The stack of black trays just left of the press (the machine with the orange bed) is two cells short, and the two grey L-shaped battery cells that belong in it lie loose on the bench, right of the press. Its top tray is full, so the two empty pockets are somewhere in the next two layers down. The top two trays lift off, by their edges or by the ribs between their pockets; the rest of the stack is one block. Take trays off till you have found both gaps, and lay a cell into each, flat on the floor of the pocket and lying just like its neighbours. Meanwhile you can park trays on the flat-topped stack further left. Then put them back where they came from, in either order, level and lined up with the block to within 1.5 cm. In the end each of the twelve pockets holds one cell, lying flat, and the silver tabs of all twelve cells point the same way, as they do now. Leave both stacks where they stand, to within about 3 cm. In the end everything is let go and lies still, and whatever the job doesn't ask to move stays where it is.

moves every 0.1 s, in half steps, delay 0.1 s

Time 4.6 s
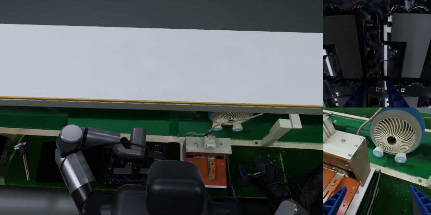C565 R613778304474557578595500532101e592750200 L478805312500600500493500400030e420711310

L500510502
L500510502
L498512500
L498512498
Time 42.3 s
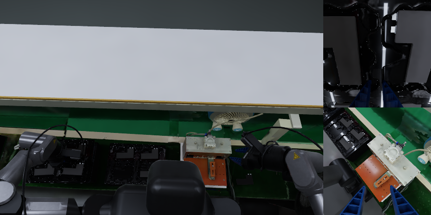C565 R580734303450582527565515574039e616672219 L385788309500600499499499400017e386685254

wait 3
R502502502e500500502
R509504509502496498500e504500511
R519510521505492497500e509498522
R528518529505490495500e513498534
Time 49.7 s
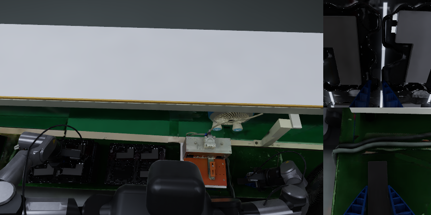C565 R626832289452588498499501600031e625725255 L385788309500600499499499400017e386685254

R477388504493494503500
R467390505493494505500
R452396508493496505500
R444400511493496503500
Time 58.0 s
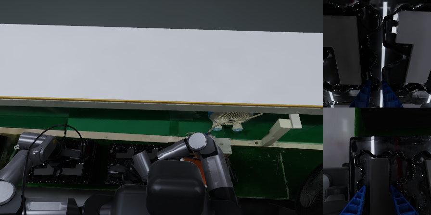C565 R456812295453588502504500600039e548724309 L385788309500600499499499400017e386685254

R579430523499500504500
R593430527501500506500
R592430523501500506500
R592430523501500506500
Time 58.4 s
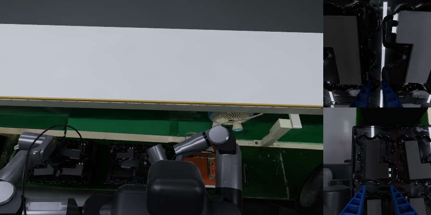C565 R473798298451587500503501600039e566714311 L385788309500600499499499400017e386685254

R592430523501500506500
R592432523499500506500
R592432523501500506500
R593430525501502506500
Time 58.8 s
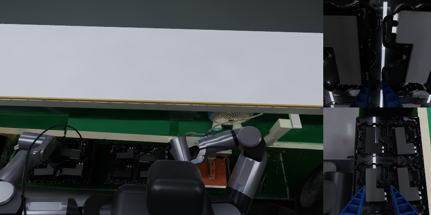C565 R492785301448585499502503600039e589701305 L385788309500600499499499400017e386685254

R594430523501502506500
R593430525501502506500
R594432521501502506500
R594434519501502506500
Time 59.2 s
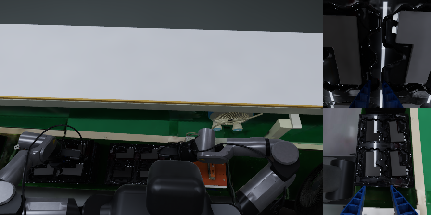C565 R512771304445583497500503600039e609691289 L385788309500600499499499400017e386685254

R595434515
R580446517499504504500
R563458514
R535478508
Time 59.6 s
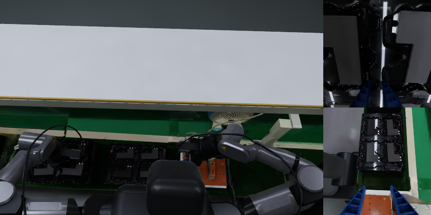C565 R529759306442581496499504600039e621687271 L385788309500600499499499400017e386685254

R511492506
hold
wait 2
L504502503e500500500
L515506510e501502508
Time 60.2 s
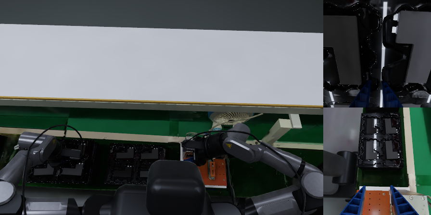C565 R532757307442581497500504600039e622687268 L385789309500600499499499400017e386685254

L531510521e500504522
L548514530e502506535
L563518536e507508546
L576520541e509508556
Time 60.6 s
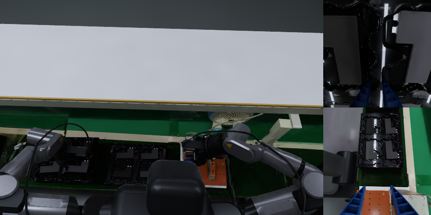C565 R532757307442581497500504600039e622687268 L392791314500600499500499400017e387686260

L589522541e514510565
L599522540e521510572
L610522536e528508575
L617522529e536508579
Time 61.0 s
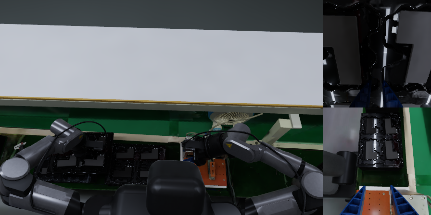C565 R532757307442581497500504600039e622687268 L411796322500600499501499400017e391688274

L620520521e544506578
L622520512502504498490e550506577
L623518504e557504574
L619518491e564504571
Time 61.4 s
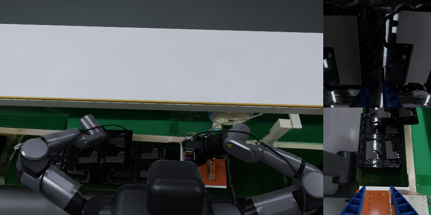C565 R532757307442581497500504600039e622687268 L436800326501600500501500400017e400690290

L614516484e568504566
L603514474e572502558
L594514469500506500490e571500550
L583514463500506500490e570500544
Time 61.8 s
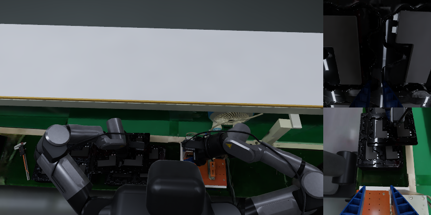C565 R532757307442581497500504600039e622687268 L459804322501600500500500400017e414691304

L571512461e567500535
L559510463e560500528
L548510465e553502523
L535508469500504502490e544502517
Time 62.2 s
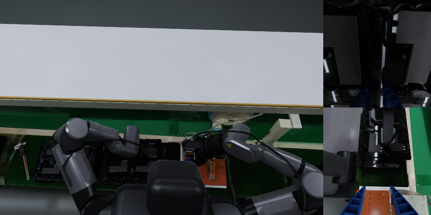C565 R532757307442581497500504600039e622687268 L473806314501600501499501400017e427691310

L524504478e533500511
L512502488e519500505
L505500495e508500503
hold
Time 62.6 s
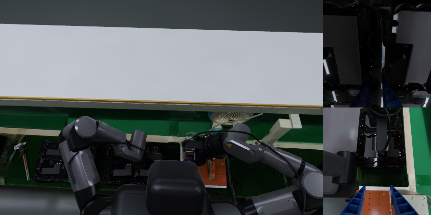C565 R532757307442581497500504600039e622687268 L478807311501600500497500400017e433691313

hold
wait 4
L500504500
L500508500
L498512500e482532501
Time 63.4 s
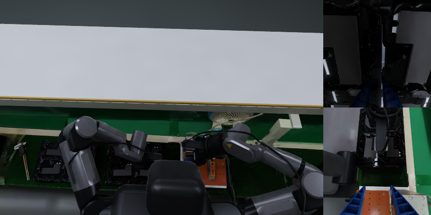C565 R532757307442581497500504600039e622687268 L478807310500600501497501400017e433692313

L498510500e476538500
L500510498
L500508500
L498508502e482532499
